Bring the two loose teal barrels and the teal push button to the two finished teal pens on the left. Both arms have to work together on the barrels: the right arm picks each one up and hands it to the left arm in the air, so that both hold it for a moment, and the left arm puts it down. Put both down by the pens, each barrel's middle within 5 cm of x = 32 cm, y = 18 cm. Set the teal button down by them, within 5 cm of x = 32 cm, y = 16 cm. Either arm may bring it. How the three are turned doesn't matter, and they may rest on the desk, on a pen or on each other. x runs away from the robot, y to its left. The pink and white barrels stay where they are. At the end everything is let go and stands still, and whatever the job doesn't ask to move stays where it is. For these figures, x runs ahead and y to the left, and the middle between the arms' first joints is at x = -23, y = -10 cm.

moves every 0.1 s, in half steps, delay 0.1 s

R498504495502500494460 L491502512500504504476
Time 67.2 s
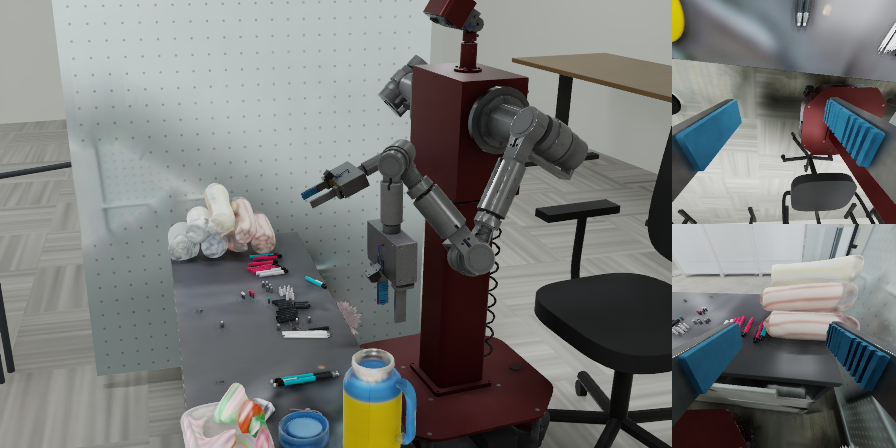C520 R480681788414539468466502594074e605644831 L530678602503600503466499594075e571648601

R495506492505502487460 L484504520499508508476
R486510480507502481460 L462508546498512512490
R481516470508502479461e415562539 L445512569497514514500e488500510
R477520459509502476476e381580529 L431514588498516516500e482498515
R472524455512502474500 L427516595498518518500
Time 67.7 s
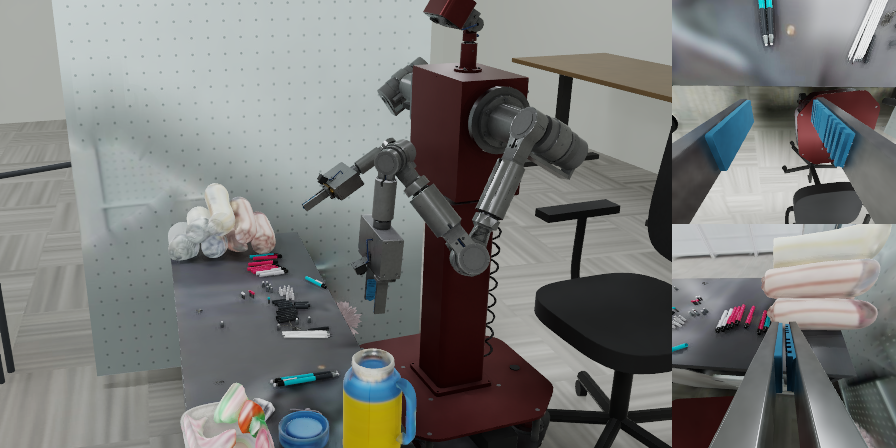C520 R477686783421554472469504595001e593653834 L521680615493600502475496597052e569650605

R470526453510502474500 L421516599497520520500
R470526455510502472500e349570442 L421516599497522520500
R471526462511502470500e347550441 L421516599499522521500
R471526470510502472500 L423516599498522523500
R474526471510504474500 L423516599496522522500
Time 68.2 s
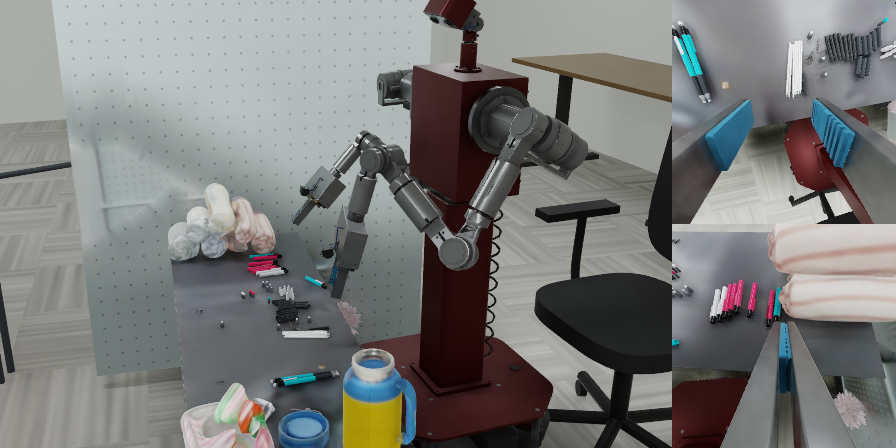C520 R471693771438576480471502596000e558671822 L499684642474596504495494600052e563651615

R477526476510504474500 L421518599496520522500
R476528483509502476500e414494468 L421516599499520521500
R479530488506502479500e425490485 L421516599497520520500
R481528495506502485500 L422518597498518518500
R482526498503502491500 L422520597498516516500
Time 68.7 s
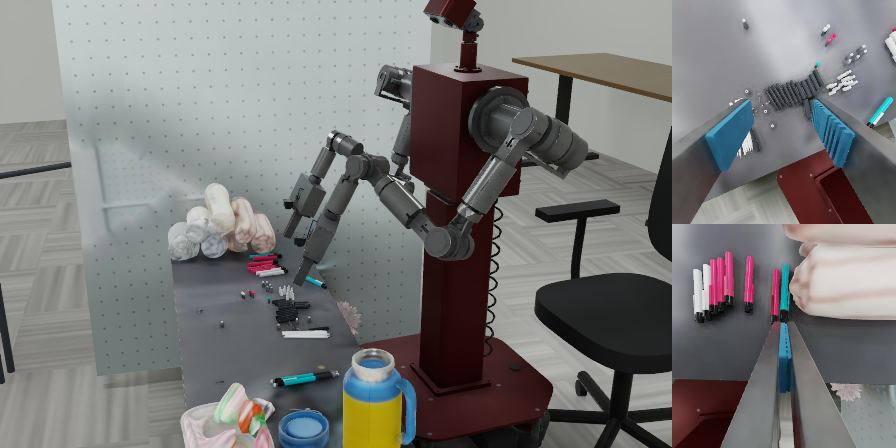C520 R466701766457589487473501596000e537672810 L479689669457590510515496599052e557650628

R487518500 L426532584499514515500
R493510502 L431542571497512514500
R497504503e490496516 L446552542497508508500
Re487496517 L459554523499504504500
R499500504 L474542507e499500525
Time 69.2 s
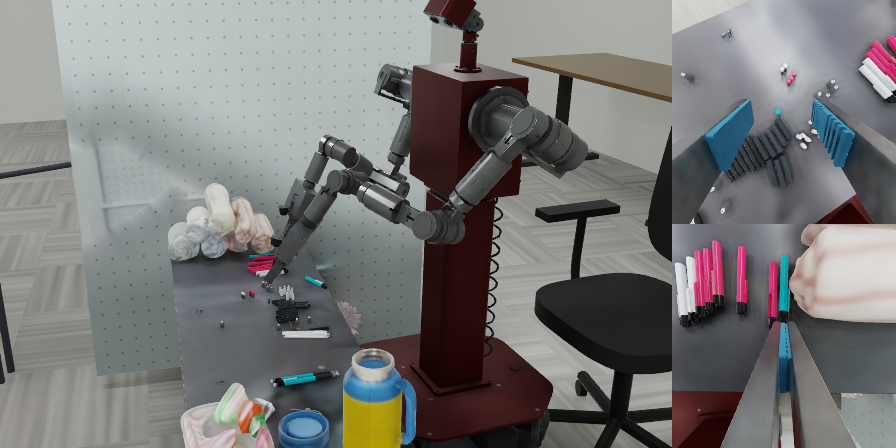C520 R464705766460591488475501597000e533671810 L462699688449585514526499597052e553646640

L487528500e503502516
L495514496
L498506495
L500504494
L500504494
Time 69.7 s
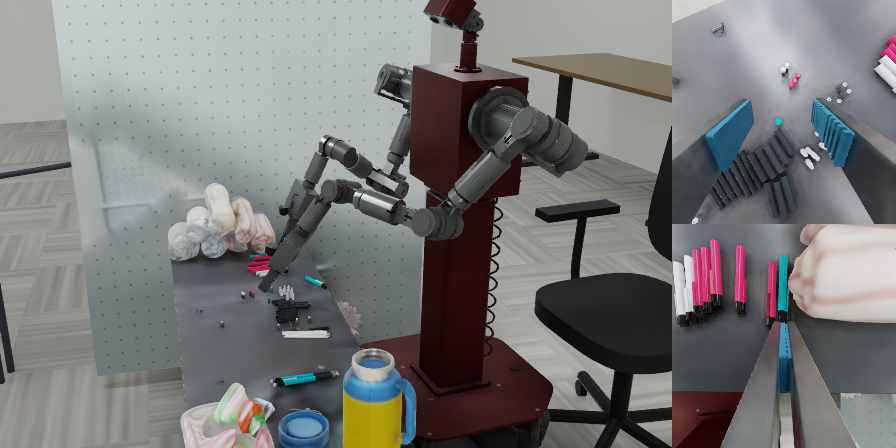C520 R464705766460591489475501597000e533671811 L458703689448584514526500597052e552646644

L500504494
L500502494
L500502496
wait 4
R492502497500500511500 L501506498500500500468
R486504493501502522500 L499514497500500500468
R480512491500504528500 L498526495500500500487
R477518487499504532500 L500538496
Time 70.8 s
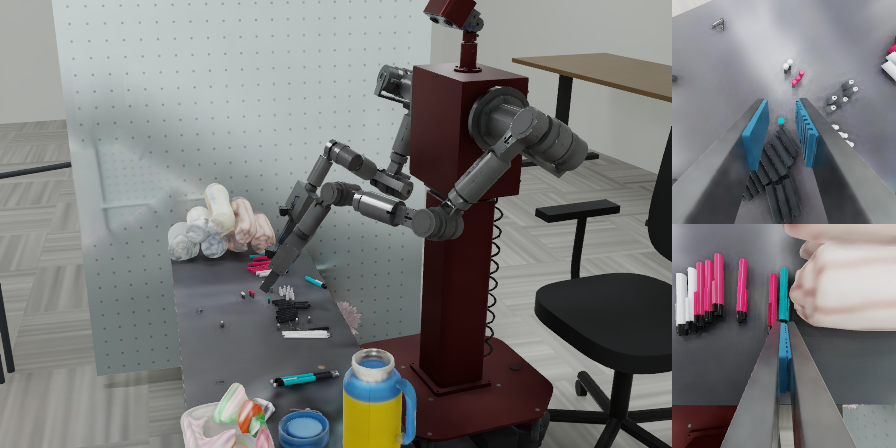C520 R460706764447584489476498597000e537671814 L458706688448584514526500597022e553646644

R478518490500502523500 L501534496
R479518494499502515500 L501528498
R484512496499500508500 L500520500
R492510499 L500512500
R496504500 L500506500500500500479
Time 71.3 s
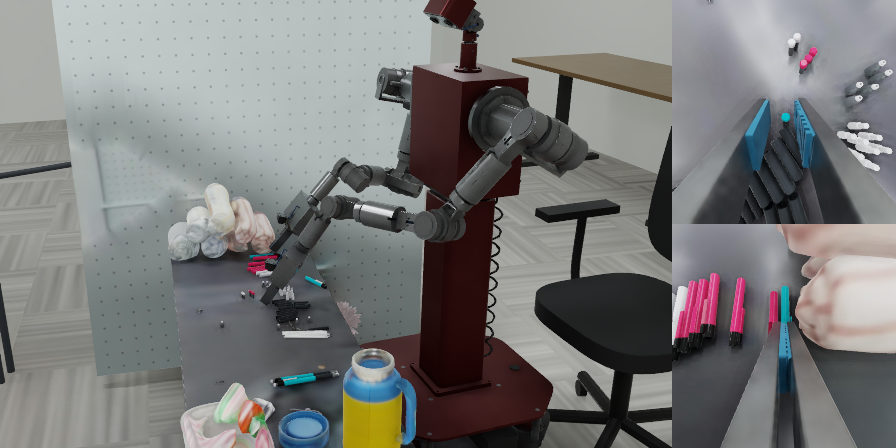C520 R456710763437577489478496597000e543672817 L458713687448584514526500597021e554647644

L500502500500500500479
L500500500500500500495
L500500500500500500495
L500500500500500500495
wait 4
R498502499
R496504500
R496506500
R496506500
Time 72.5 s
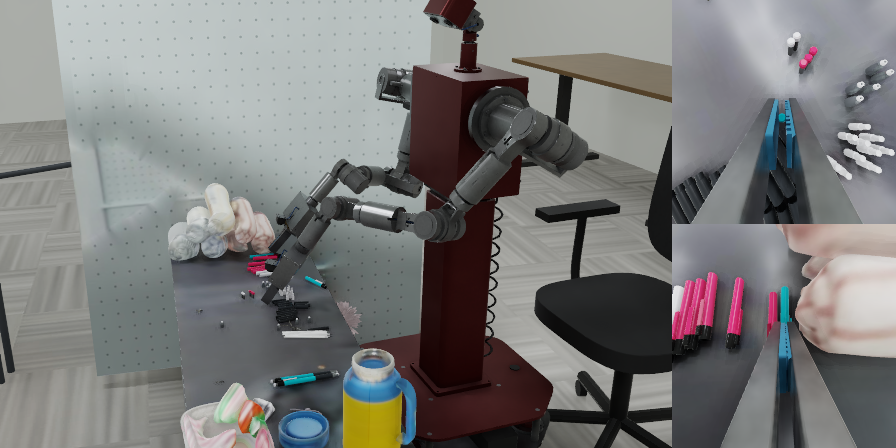C520 R455710763437576489478495597000e543672817 L458713687448584514526500597006e554647644

R498506499
R498506499
R496506499
R496506499
R500500500
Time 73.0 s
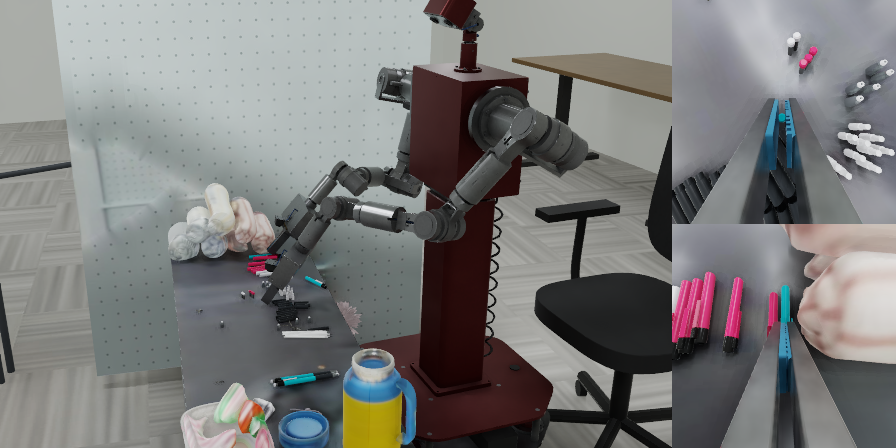C520 R454711762436576489477496597000e543672817 L458713687448584514526500597006e554647644

R500500500
hold
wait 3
R504502501 L500484500
R510502502 L500468500
R522502504 L502448488500494500495
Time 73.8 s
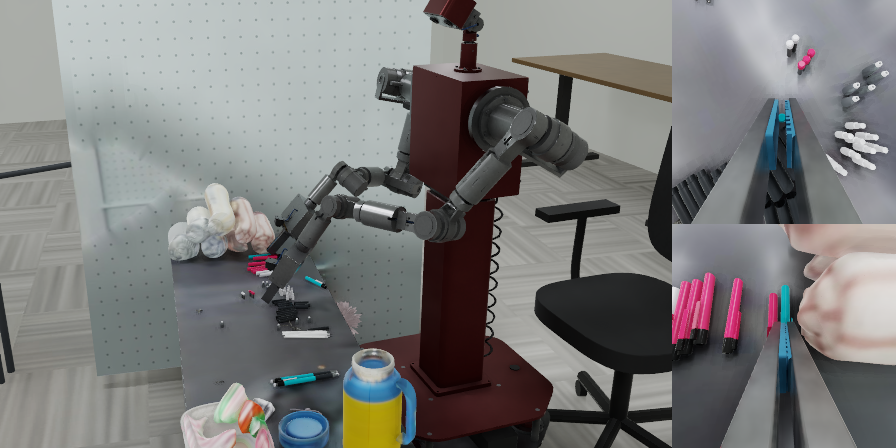C520 R455711763436576489478496597000e544672818 L459710688448584514526500597005e554648643

R531502507 L505434474500486500495
R537502509 L513450447500480500495
R537502509 L519472426499474502495
R533502508 L526492395498470499495
R528500506 L530500377500468500495
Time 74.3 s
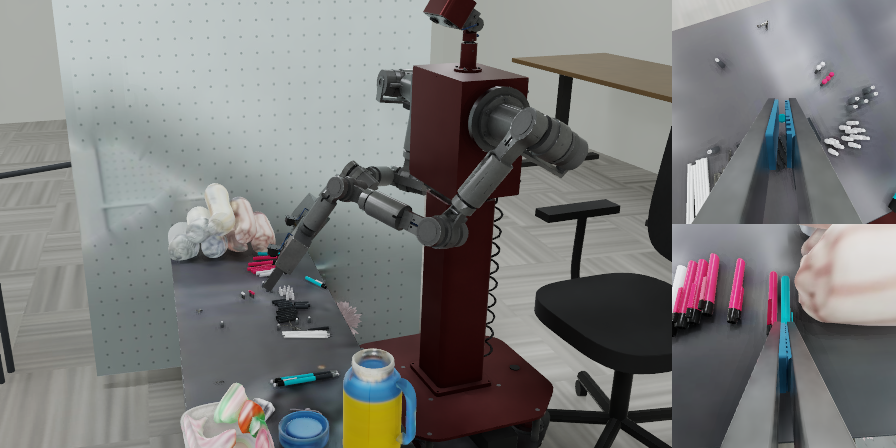C520 R462711764436576489478496597000e550672820 L461699675446584505509500600005e556650637

R519502505 L533504365500466500495
R511500504 L535502366498466499495
R504498501501500496500 L535502366498468499495
R500496500502502490500 L534500368500470500495
R497496501501502473522 L530508385500474500495
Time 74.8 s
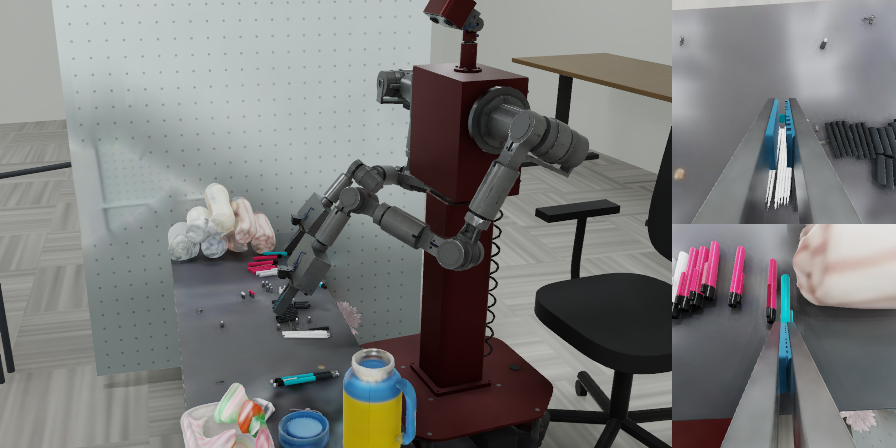C520 R466712765439578490478495597000e548671819 L470699637447584487477500597005e566656623

R494494498501502458522 L525518403500478500495
R491494497501502456509 L517538438500488500495
R489494494503500458500 L509554463
R493496495502500477500 L506548485
R495494496 L504534495
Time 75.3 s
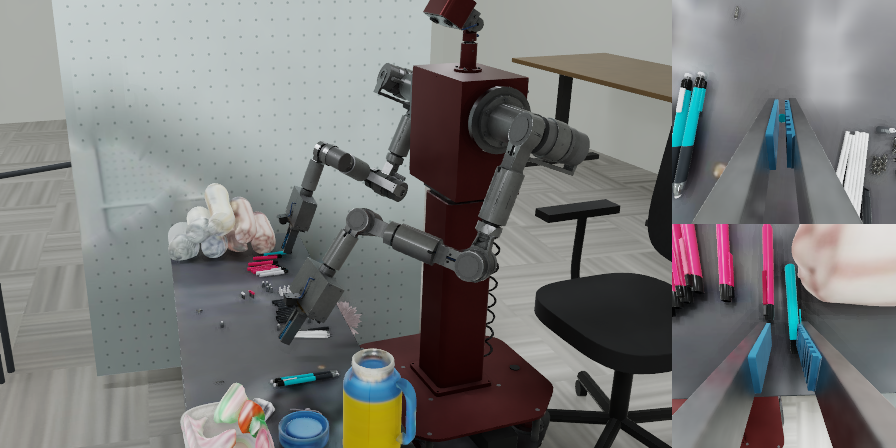C520 R464711766468595493478500598022e531671808 L474709621449584481467501594005e572659617

L502516501
hold
hold
hold
R498502506501496498500 L500502500
R496504511502492494500 L500506500
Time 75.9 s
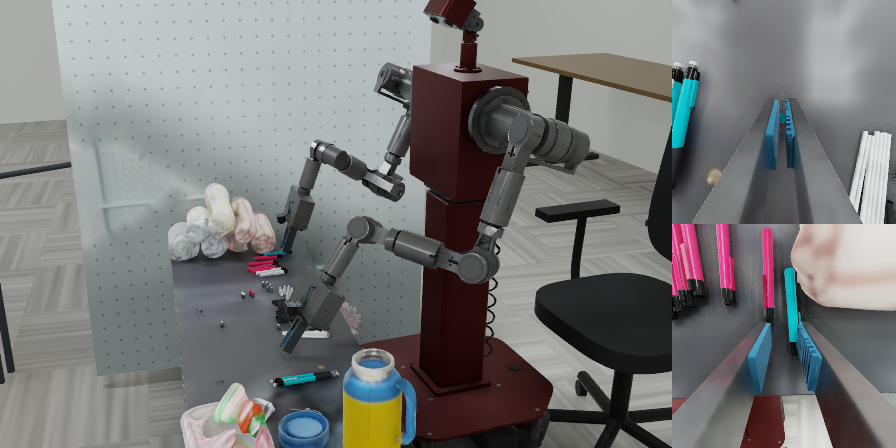C520 R465711765469595492476501597022e529670807 L475711622449584482467501594005e574660617

R493506512503490492500 L500508500
R494506511501490492500 L501510498
R495510507500494494500 L500508500
R497514503e485494522 L500506500
R500514500e488494526 L500504500500498500514
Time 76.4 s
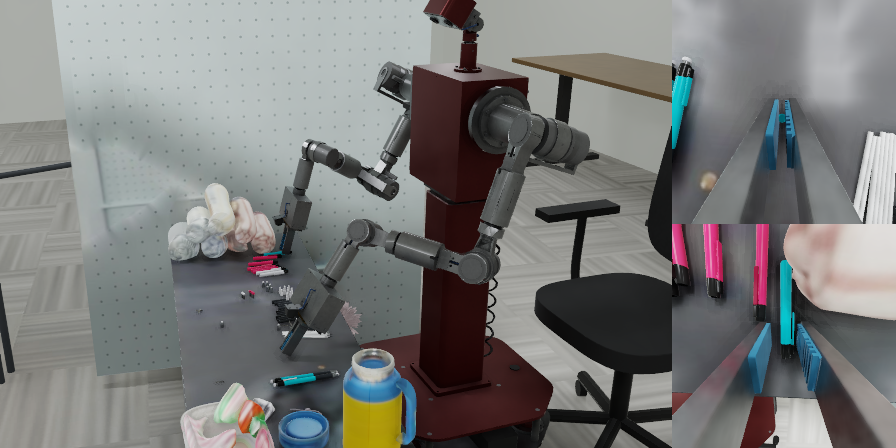C520 R464713767476597491471501596022e526669809 L475713622449584482467501594005e574660617

R499512502 L500502500500498500513
R500506500502498501478 L500500500500500500506
R500502500500498500478
R500500500500500500489
R500500500500500500490
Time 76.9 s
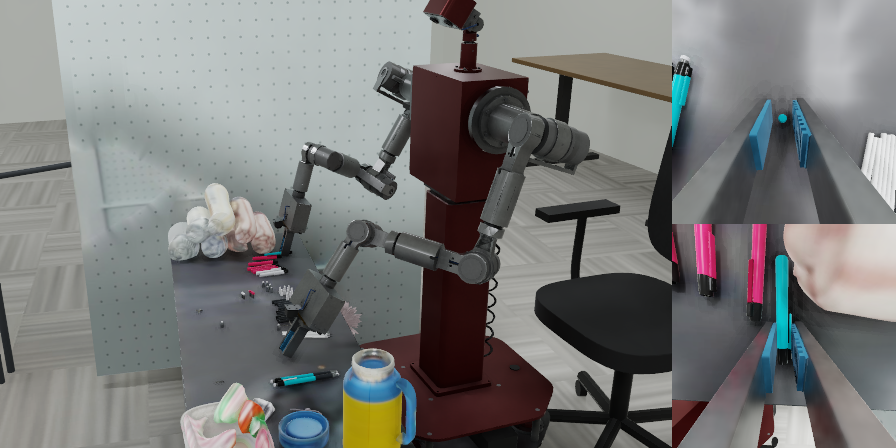C520 R464715768475597492470501595012e525668812 L474713622449584481466500594018e574660617

R500500500500500500490
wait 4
R509486499 L500492500
R517472495 L500482500
R526446471 L499466502504500500500
R533426450 L499452504506500500500
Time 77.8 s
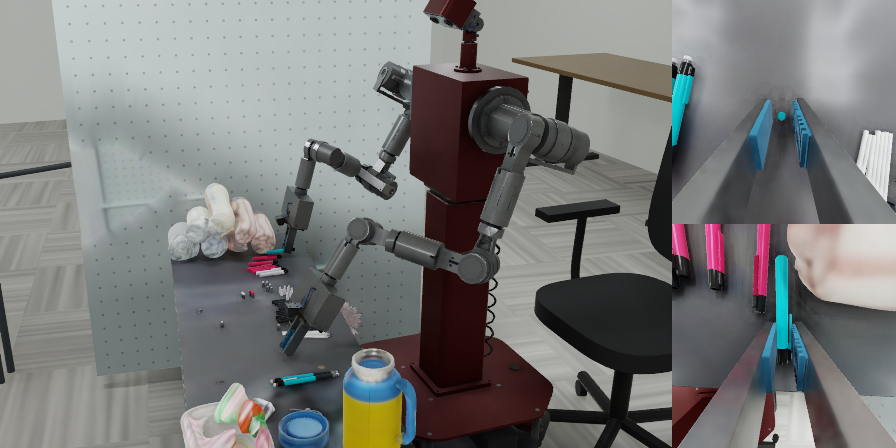C520 R466711767476597492470501596012e524668809 L475711622450584482466500594018e574660617

R525424415496500499490 L500448511515502501512
R517432389494500498490 L504448518523504502512
R517450372484498496490 L506448530530502505500
R520468365477496494490 L508450537535502504500
R523484362472496490490 L511454547537504505500
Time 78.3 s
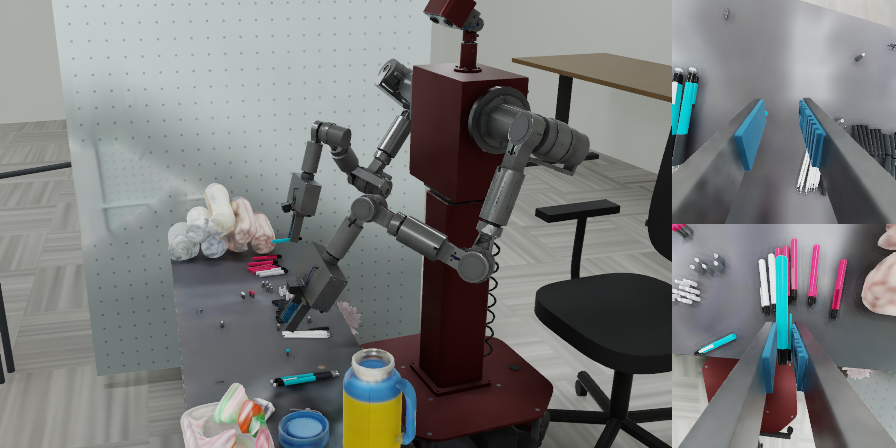C520 R472695741478596485470508595012e519663790 L476697628447585500468480593029e573658614

R527492358469498491490e499486463 L512456554538504506500
R528496361466498489490e498490478 L515460559541504504500
R527496363464496487490 L515462563541506504500
R527494363462498486490 L511470562539506504500
R528494361462498488490 L507478556537504503500
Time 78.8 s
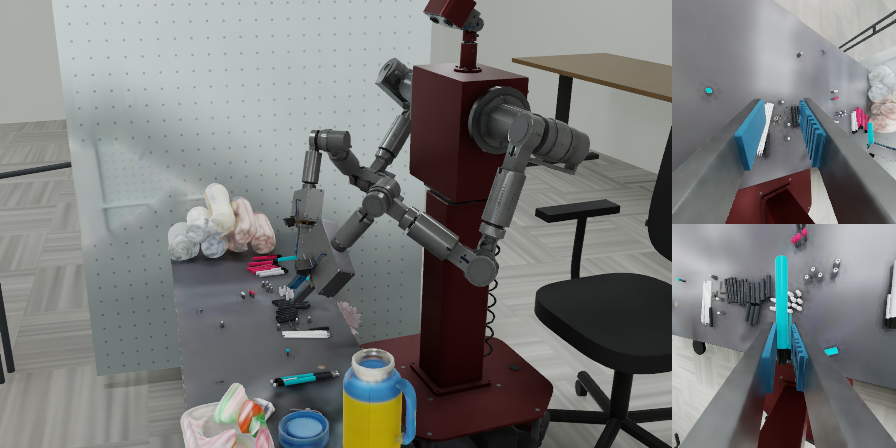C520 R479693704488589456471540587012e520660780 L479686642445577532474447581029e576660614

R528496365462498488490e498492489 L502488552535502504500
R529494370464498487490e491490490 L501498549533502504500
R520496394470498489490 L497510544526504503500
R516494410471498491490 L492518538523502502500
R513496441476498491490e493500508 L493516525513500500500
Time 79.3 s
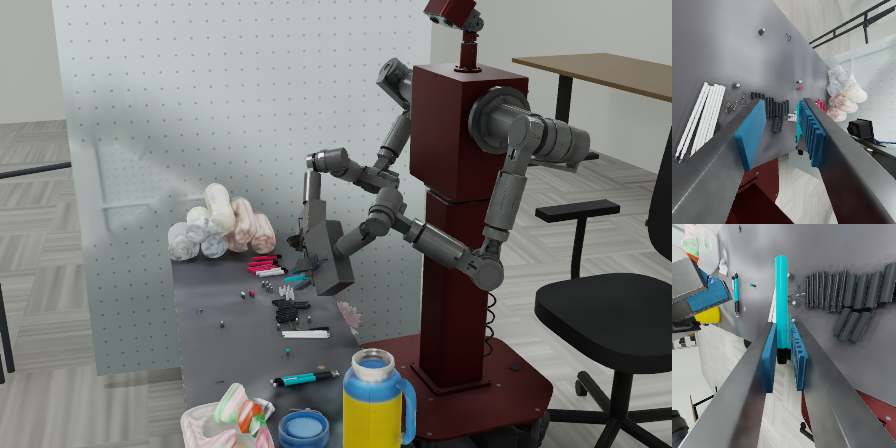C520 R486692669499569428476570567012e521659775 L479685656444561555478424562029e580664617

R507496464479500492490e483502522 L495510513
R500500487489500496490 L498504506
hold
hold
hold
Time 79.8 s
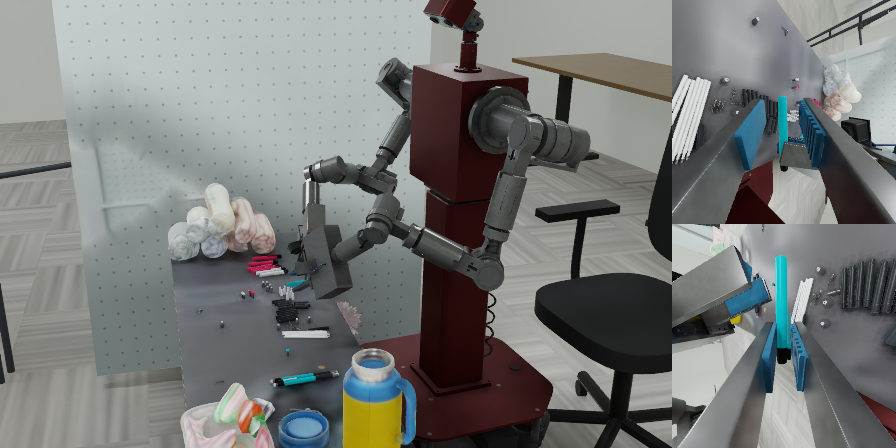C520 R487691665502562421478577560012e520659777 L478686658444560556478423560029e581664620

hold
L499504504500500500492
L497508509500500500492
L496514516
L496516518
L497512514
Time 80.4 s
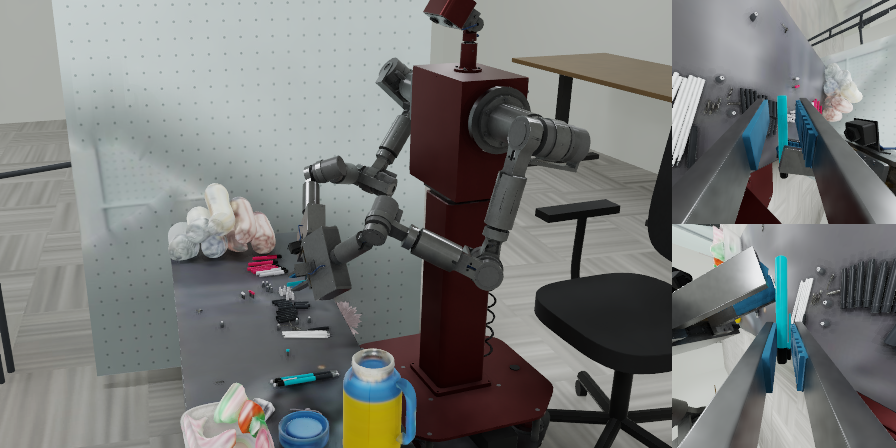C520 R487691665502562421478577560012e520659777 L477689660443560556478423560023e581665621

L497508509
L499504504500500500477
L500502500500500500477
L500500500500500500491
L500500500500500500491
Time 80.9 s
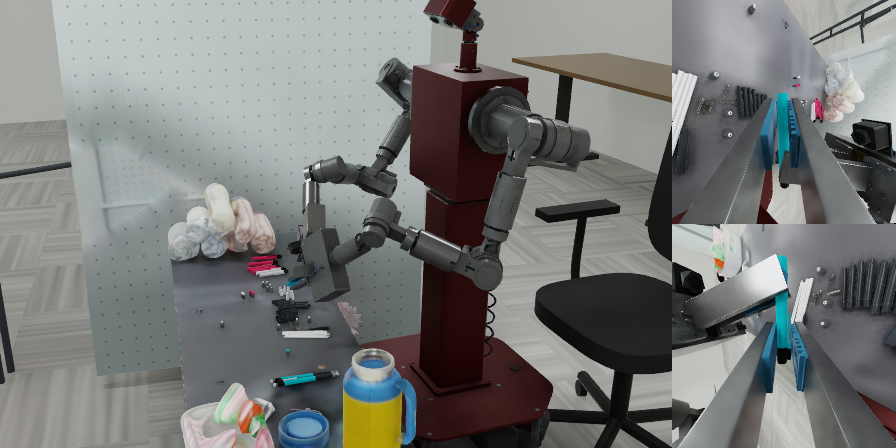C520 R487691665502562421478577560012e520659777 L477690661443560556478423560010e581665622

L500500500500500500491
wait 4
R500500500500500500516
R500500500502500501516
R500500500500500500507
hold
hold
hold
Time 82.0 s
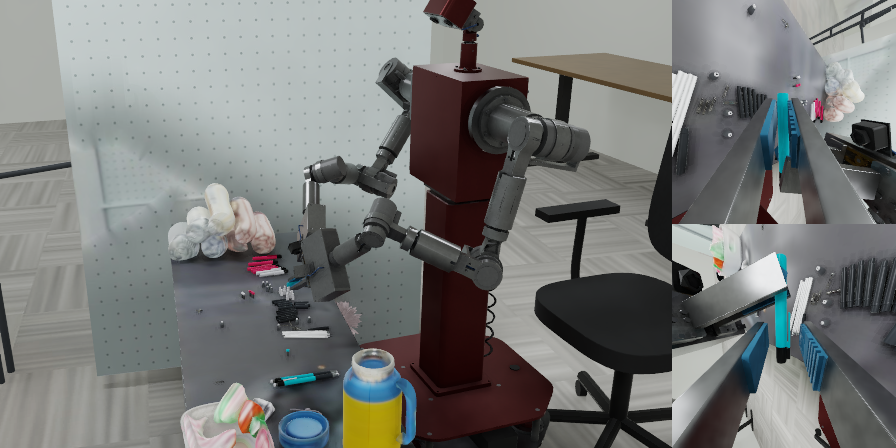C520 R487691665502562421478577560027e520659777 L477690661443560556478423560010e581665622

R500494506500500500518 L499502487492500497491
R500488513500500500518 L499502474487500495491
R499484527506508500506 L496504441479500494491
R500480540513516499500e481502527 L496508413474500490491
R505486551523524496500e478498524 L494508389468500488491
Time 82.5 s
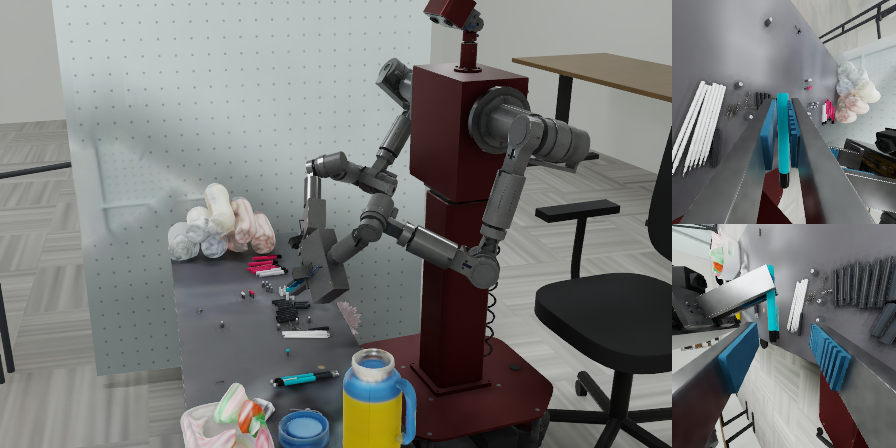C520 R487688670498565424484574565044e520659778 L477692651447571547475434571010e577661617

R507496562529532496500 L492508378464500487491
R513502569534538495500 L492506378460500487491
R515510574537542492500e499488480 L493506380458500487491
R518516577539546493500e491482473 L496512396459500485491
R520520580541546494500 L495516411461500485491
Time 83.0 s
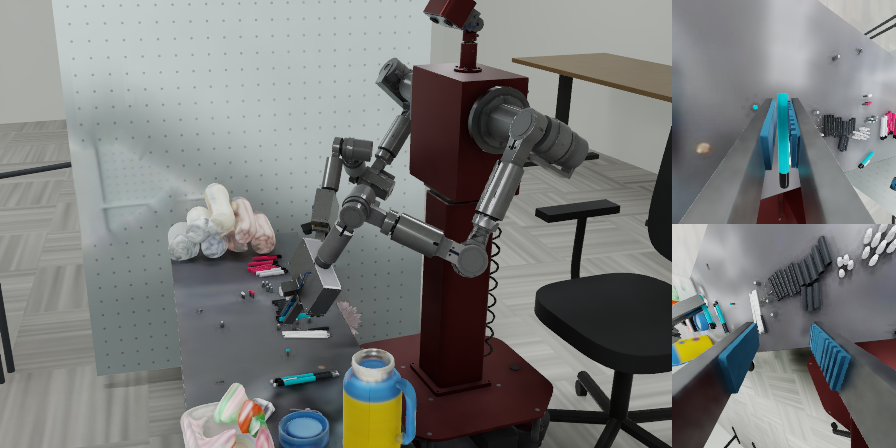C520 R490689687482585450513553584044e519658777 L475695623457588521468463587010e569651607

R519522575541546492500 L495526432464500487491
R515526569541548492500 L497532444466500488491
R510528559540544491500e482460457 L500544466472502490491
R508530552537542492500e452446469 L499550480475500493491
R498534546534536495500 L498540493485500494491
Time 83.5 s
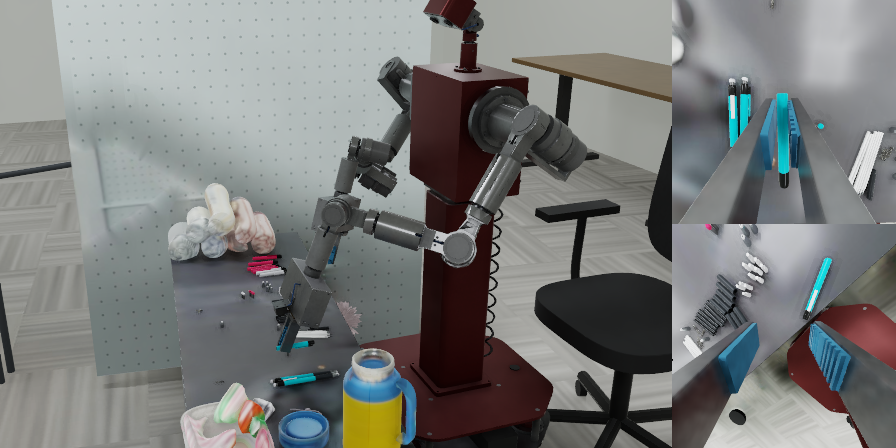C520 R494696705477597494554518583044e519651766 L475704607467594493466495594010e563646606

R492538538530530494500 L500526500494500498491
R490536526518522496500 L500512500
R487534519511512498500
R492526510505506498500
R496516505
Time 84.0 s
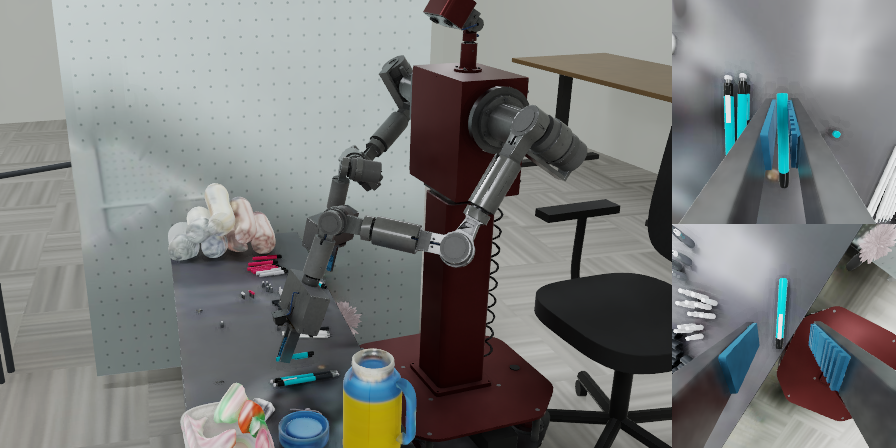C520 R492706714482597518571500571044e512642762 L475708607468594488466500594010e562646609

R499508502
R499504502
hold
hold
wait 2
R499506497500502500477 L500504500
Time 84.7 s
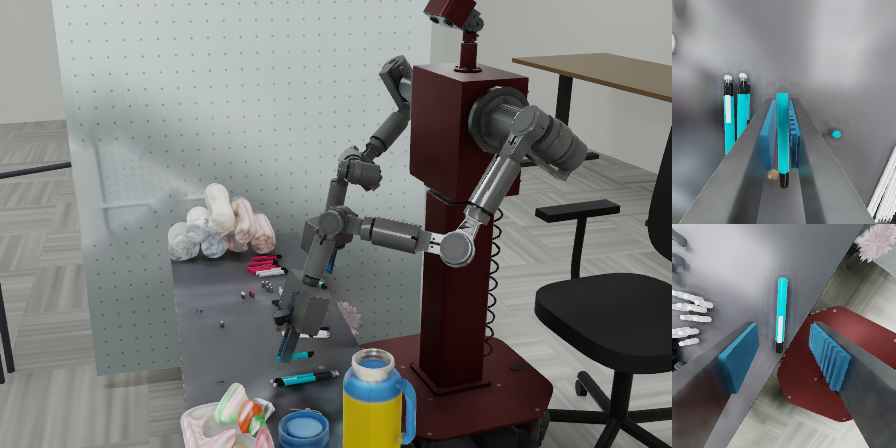C520 R491707714482597518571500570044e512642762 L475708607468594488466500594009e562647609

R497510497500504500477 L500508500
R497518497500506500490 L500516500
R498526495500508500500 L500520500
R499526497 L502520501
R500520500499502502500 L500516500
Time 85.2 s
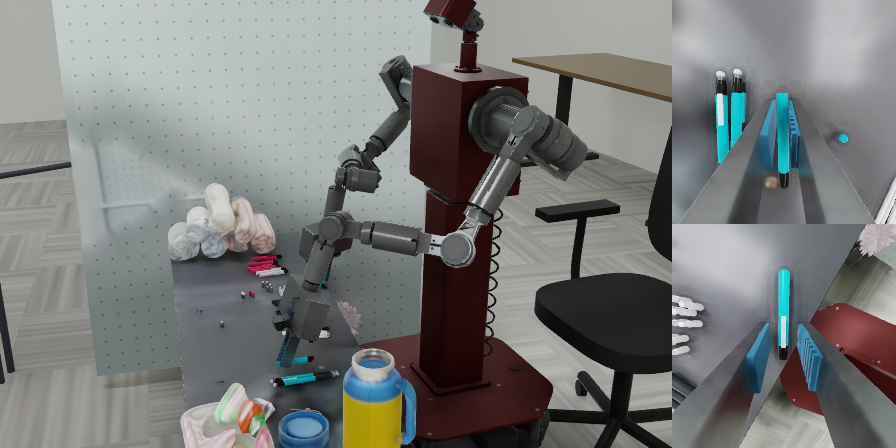C520 R490712713483597519574500567023e512641762 L475712607468594489466500594009e562647609

R500514500 L500510500
R500512500 L500506500
R500506500500500500478 L500504500500500500514
R500502500500500500478e492492499 L500502500500500500509
R500500500500500500492e492492499
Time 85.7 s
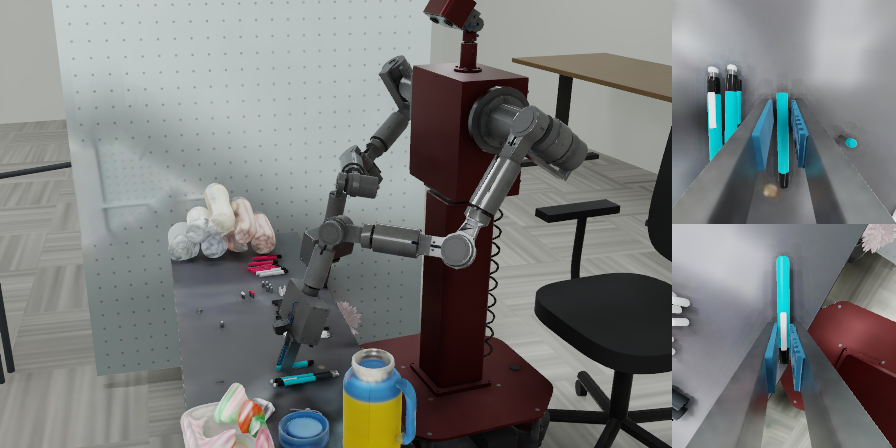C520 R491715713483597519574500567009e513642762 L475714607468594489466500594018e563648609

R500500500500500500492
R500500500500500500492
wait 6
R501488498 L500488500
R501478496 L499476502
R503462492 L500456504504500501500
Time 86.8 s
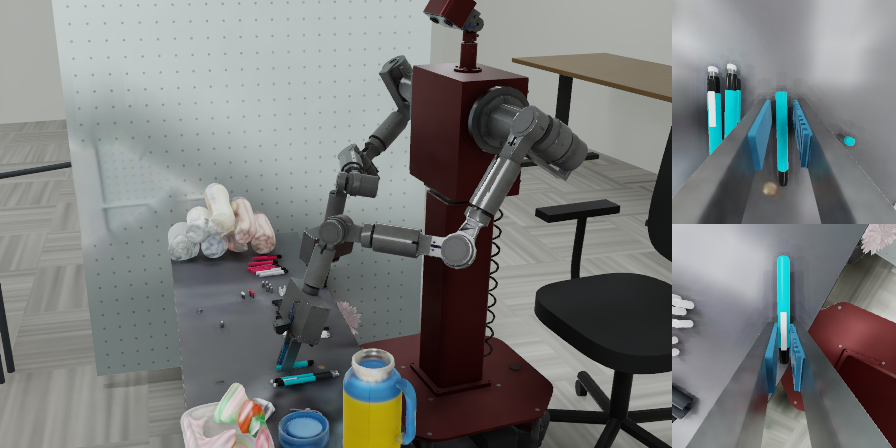C520 R491714713482596519575500567009e511641762 L475713607469594489466500594019e563648609

R504450489498498499492 L501442509509500503500
R502450477487484501492 L502438524519500507511
R498456470479474505492 L505440538528500510511
R496462460471466509492 L510446555534500512500
R495466449467460509492 L514450567536500513500
